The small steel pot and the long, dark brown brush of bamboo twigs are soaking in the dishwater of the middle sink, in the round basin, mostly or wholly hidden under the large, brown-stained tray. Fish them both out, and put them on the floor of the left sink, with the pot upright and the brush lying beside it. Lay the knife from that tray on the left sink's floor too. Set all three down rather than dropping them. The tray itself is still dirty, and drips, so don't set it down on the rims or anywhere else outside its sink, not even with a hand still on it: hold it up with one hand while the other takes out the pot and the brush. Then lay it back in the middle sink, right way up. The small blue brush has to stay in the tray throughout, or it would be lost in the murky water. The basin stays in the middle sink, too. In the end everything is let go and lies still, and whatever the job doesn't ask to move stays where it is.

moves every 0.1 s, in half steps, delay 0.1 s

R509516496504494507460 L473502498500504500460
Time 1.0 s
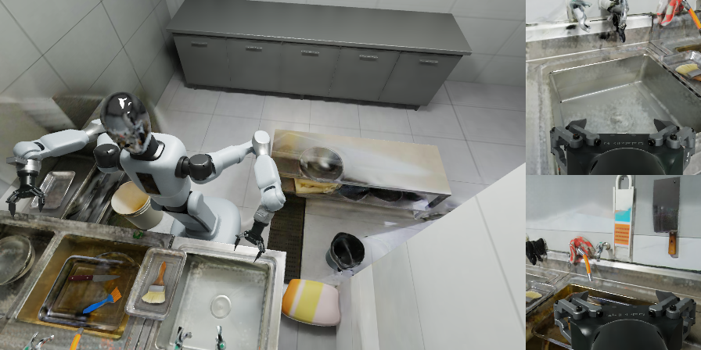C557 R250747356523527406403499476102e277763495 L475787323457558431414497551102e495753462

R521532493506486517460 L448504497502508498460
R532548489509478523460e481444508 L407506494502516498460e521460485
R536556488510476526466e477438507 L386506492502520498472e530448477
R536564488514476528478 L366514497503524497484
R540560487512474528488 L356512495503524497492
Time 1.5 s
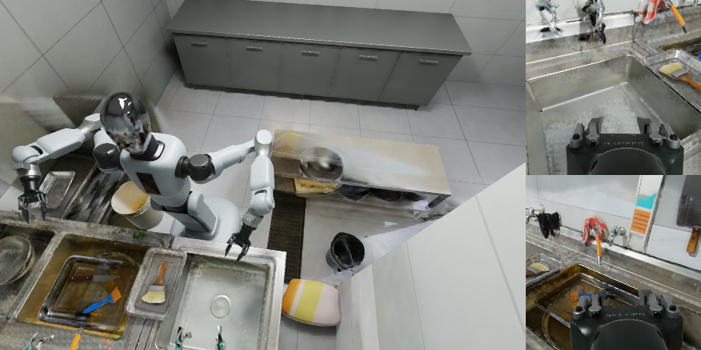C557 R256757355530537412409484462048e274755495 L457788321451560436420498559051e499747457

R542558487512474528500 L350510496503524497500e549466426
R540560487512474528500 L350508496501526496500e553454406
R540558487512474528500 L354512497501526496500
R540558487512474526500 L354512497503524497500
R543558489510474526500 L354512497503524497500e539470342
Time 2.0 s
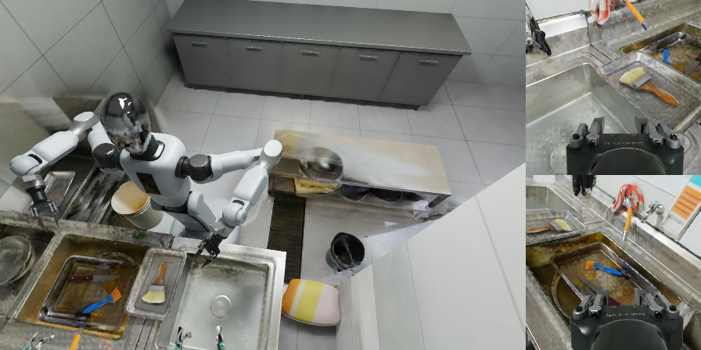C557 R264772351536555424426467441041e265749491 L421791318442562448433499574047e511741433

R543560489510474528500 L356510497501526496500e525464325
R543558489512474528500 L358510496503526495500
R543558489512472528500 L360510496503524495500
R542558487510472528500 L363512493501522496500
R543558489510474528500 L363512491502522498500
